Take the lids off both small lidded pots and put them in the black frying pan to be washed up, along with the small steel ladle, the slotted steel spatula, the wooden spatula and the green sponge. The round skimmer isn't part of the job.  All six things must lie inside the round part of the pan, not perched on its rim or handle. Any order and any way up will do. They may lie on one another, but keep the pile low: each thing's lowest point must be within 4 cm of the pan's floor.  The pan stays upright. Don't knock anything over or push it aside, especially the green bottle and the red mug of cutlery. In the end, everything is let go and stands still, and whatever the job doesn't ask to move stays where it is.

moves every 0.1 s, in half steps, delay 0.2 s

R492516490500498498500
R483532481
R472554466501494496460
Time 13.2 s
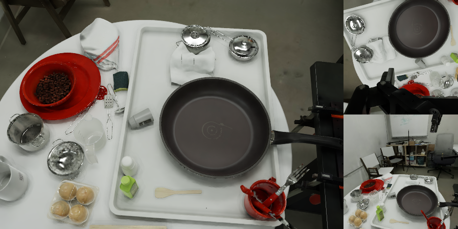C563 R553574347483599500470495405089e677512303

R460570456501492494460
R454576451499492494460
R453578448499494496460
R451578448499494496461
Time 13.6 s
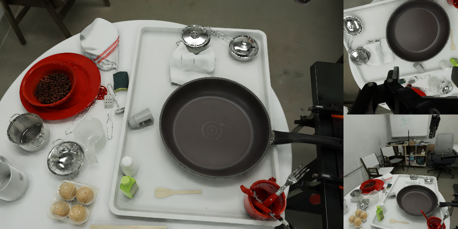C563 R551581343486599501474497404071e674511304

R453576446497494495470
R463556456496496497479
R461556458496496497488
R460560456498496500500
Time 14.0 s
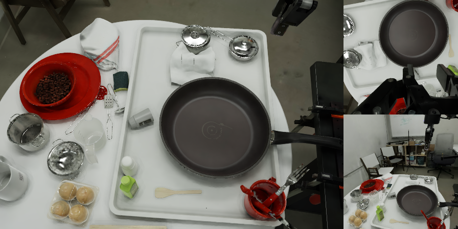C563 R545592337491600501478499402034e667509306

R455568449498496498500
R463556456
R464560454496498497500
R460562454496496497500
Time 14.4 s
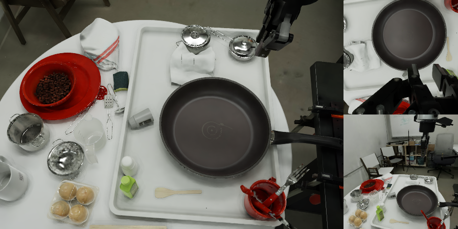C563 R540601331493600501481500402027e660508307

R457568449496496497500
R463554456
R460558456496496497500
R456560455496496497500
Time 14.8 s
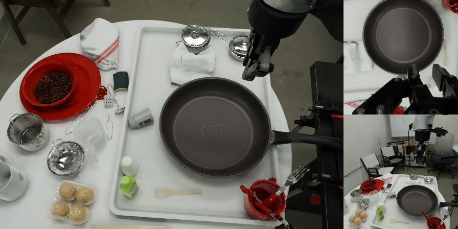C563 R536611326496600501484500401027e652507307

R450566450497496495500
R455550457
R453554457497498495500
R450558454496496497500
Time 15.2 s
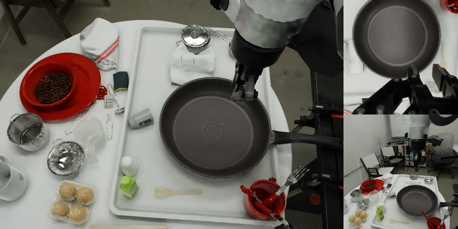C563 R532620320499600501488500401027e643508308

R447566449497496495500
R455552457
R451556456499498496500
R449558456499496496500
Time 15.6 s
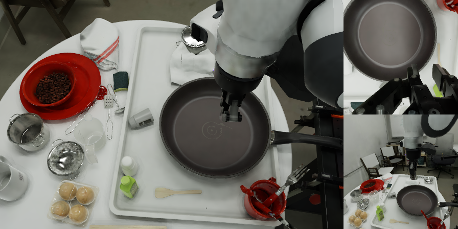C563 R527629314502600500491500400027e633509308

R446566451499494496500
R453554460
R453558460501496496500
R449562460501496496500
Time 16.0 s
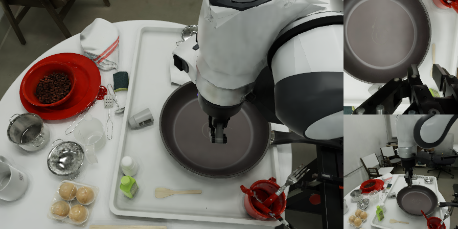C563 R523638308505600499494500400027e623512308

R445568457501496496500
R453554467
R451560466503496496500
R450562464503494496500
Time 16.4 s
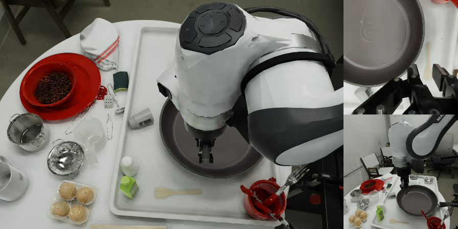C563 R518647302508600499497499400027e613516308

R445570459503492496500
R453556467505494497500
R455564469505496497500
R455570469505496497500
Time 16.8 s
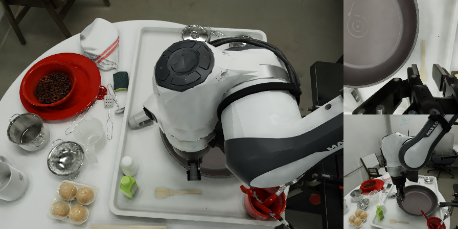C563 R514656297511599499500499400027e603522307

R453578467503494496500
R458564474502494498500
R465568481502494498500
R470564488502496498500
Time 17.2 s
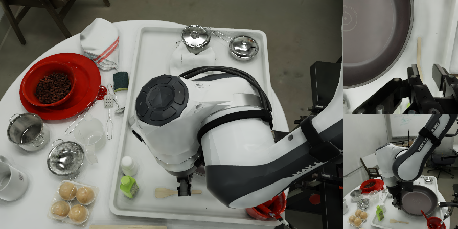C563 R510666292514599499503499400027e595529305

R475562493502496498500
R477556494502494498500
R479546494504494499500
R480530496
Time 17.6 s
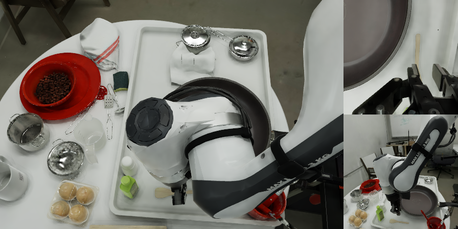C563 R508676290517599500505499400027e588535305

R480524496
R484520499
R486518501
R487520502
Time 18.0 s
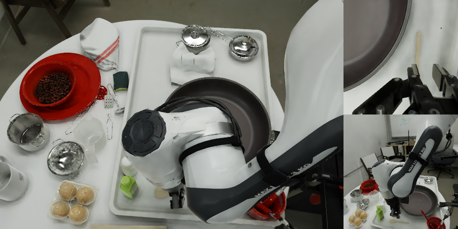C563 R507681289518598500507499400027e585540304

R487520502
R487520502
R487518502
R487512504
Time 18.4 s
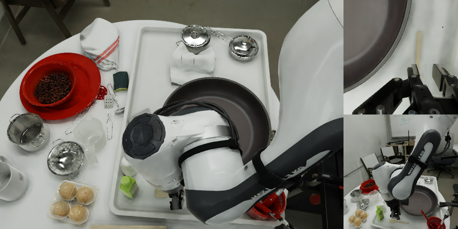C563 R507684289518598500507499400027e584541304

R485506503
R485502503
R487500504
R489500504
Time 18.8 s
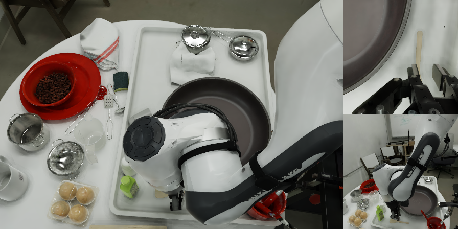C563 R507686289518598500507499400027e583542304

R489500504
R491502502
R493502503
R496502501
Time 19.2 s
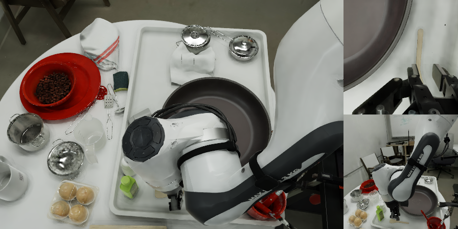C563 R506685289518598501508499400027e583543304

hold
hold
hold
hold
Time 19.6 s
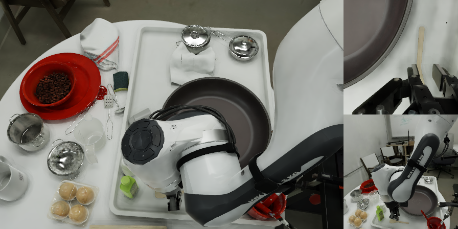C563 R505686289517599502508500400027e582543303

hold
R502506500
R502512500
R502516500
R502514500
R502516500
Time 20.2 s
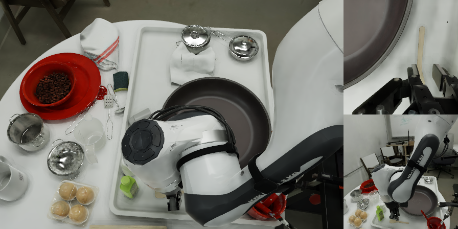C563 R505686289517599502508501400027e582543303

R502516500
R502516500
R502518500
R502518500
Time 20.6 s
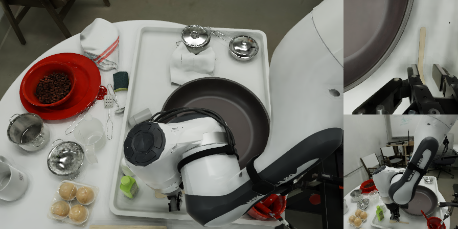C563 R506689290517599502508501400027e581545303

R502518500
R502518500
R502518500
R502516500
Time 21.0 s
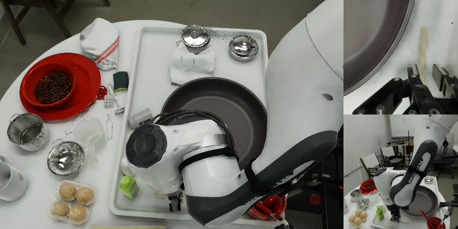C563 R506691290517599502508500400027e581546303

R502518500
R502518498
R500518498
R500518498
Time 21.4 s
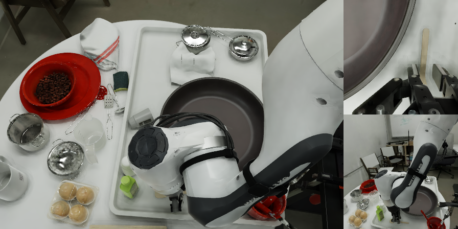C563 R507694290517599502508500400027e580547303

R500518500
R500518500
R498518500
R498520500
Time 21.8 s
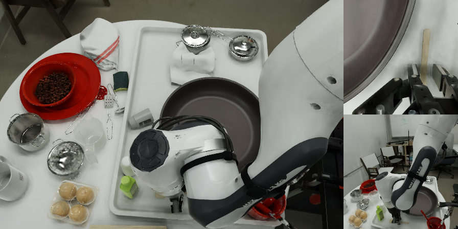C563 R507697290517599502508500400027e579549303

R498522500
R500500500
hold
hold
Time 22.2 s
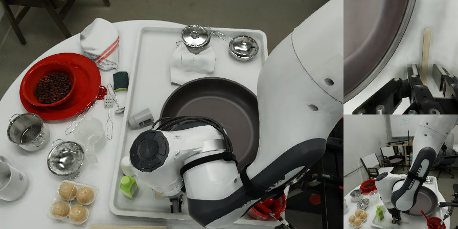C563 R507697290517599502508500400027e579549303

hold
hold
hold
R500500500500500500473
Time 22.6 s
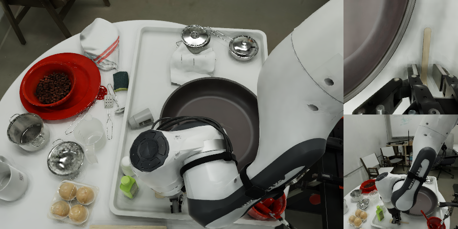C563 R507697290517599502508500400027e579549303

R500500500500500500473
R502500500500500500476
R502500500500500500486
R502500500500500500489
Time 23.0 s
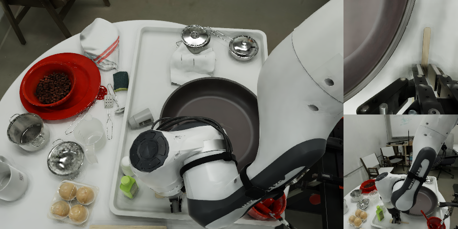C563 R507697290517599502508501400013e579549303

R502500500500500500489
R502500500500500500489
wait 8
R502486500
R502472500
R502436500
R504400501
R526374523
R554360547
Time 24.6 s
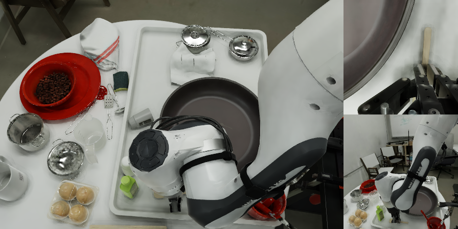C563 R505695290516599502508501400011e580548303

R579386566
R591418578497498493490
R599448582497498493490
R578468560495496493490
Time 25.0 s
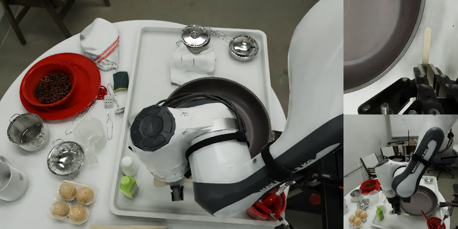C563 R508680295514599503507502400011e587538305

R571476554494496497490
R565480553496496499490
R570480562496496501490
R556480549496496501490
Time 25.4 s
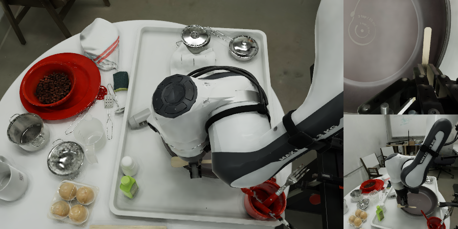C563 R519677306518598503506502400011e592531309

R557478554496496501490
R558480558495496503490
R565480565495496503490
R553480551495496503490
